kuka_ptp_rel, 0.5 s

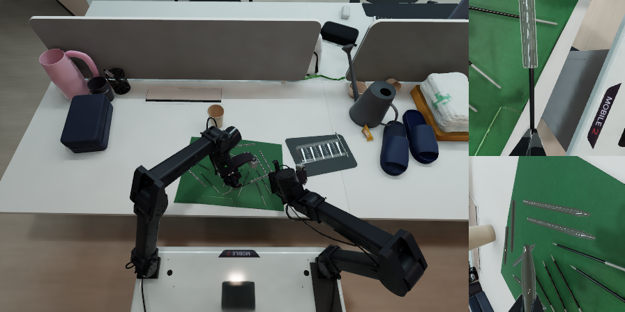R joints 39 69 36 -5 15 99, 303 -122 106, 72 27 -63, -59 -23 -77, 8. L joints -39 114 101 -76 26 25, 255 6 113, -31 -35 -88, -82 -36 44, 2. Camera -102 11 958, 49 0 -87, 0 -100 0

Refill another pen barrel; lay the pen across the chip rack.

R: PTP_REL {A1 -0.09, A2 -0.06, A3 0.26, A4 -0.38, A5 -0.27, A6 0.00}
R: GRIP(0.0)
L: PTP_REL {A1 1.09, A2 -3.14, A3 -4.42, A4 0.63, A5 0.07, A6 1.44}
L: GRIP(0.0)
